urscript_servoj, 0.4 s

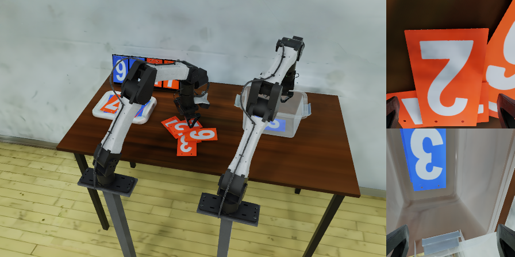R joints -15 134 146 -86 0 -107, 482 -358 188, 28 -7 -96, 96 4 27, 86. L joints -28 130 108 -71 0 22, 377 28 46, -5 2 -100, -77 -63 2, 97. Camera -619 -273 943, 71 19 -68, 26 -97 0
servoj([-0.2560, 2.3362, 2.5456, -1.4924, -0.0018, -1.8630]) # right
rq_move(32) # right
servoj([-0.4921, 2.2690, 1.8931, -1.2445, 0.0020, 0.3909]) # left
rq_move(4) # left

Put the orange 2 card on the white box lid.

rq_move(31) # right
servoj([-0.4937, 2.3326, 1.9288, -1.2414, 0.0136, 0.3895]) # left
